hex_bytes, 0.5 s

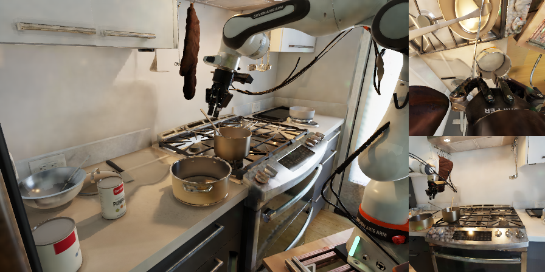R 35 212 887, -26 95 -17, 58 1 -81, 32. Camera 481, 0 33 95, 100 -1 0

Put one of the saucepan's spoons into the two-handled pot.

91872C9078457CF8C0875
